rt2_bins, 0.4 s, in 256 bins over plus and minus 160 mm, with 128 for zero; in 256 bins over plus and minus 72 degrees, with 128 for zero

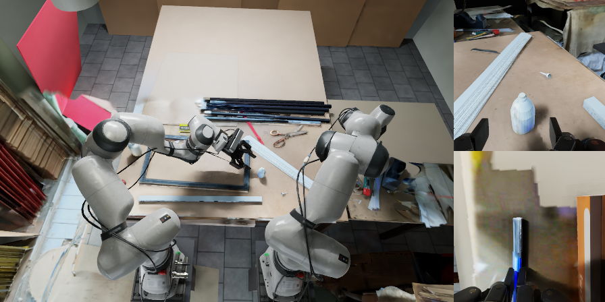R 566 -690 -22, -3 1 -100, -12 -99 -1, 8. L 427 -129 82, -35 -81 -47, -92 39 1, 69. Camera -136 9 1169, 50 -1 -87, 2 -100 3

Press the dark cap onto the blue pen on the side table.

0 128 128 123 128 128 128 255 128 128 128 128 128 128 60
